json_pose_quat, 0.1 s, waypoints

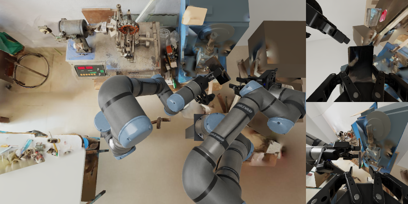R 196 -352 493, 45 66 -60, 64 -71 -30, 58. L 264 -279 469, 64 -71 -30, -2 37 -93, 77. Camera -113 -9 1434, 21 5 -98, 4 -100 -4
{"right": {"position": [0.196, -0.352, 0.493], "rotation": [0.278, -0.857, -0.260, -0.347], "gripper": 0.058}, "left": {"position": [0.264, -0.279, 0.469], "rotation": [0.274, -0.197, 0.782, -0.525], "gripper": 0.077}}

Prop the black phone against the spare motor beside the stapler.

{"right": {"position": [0.198, -0.348, 0.490], "rotation": [0.274, -0.860, -0.260, -0.344], "gripper": 0.036}, "left": {"position": [0.263, -0.279, 0.468], "rotation": [0.274, -0.195, 0.781, -0.526], "gripper": 0.037}}
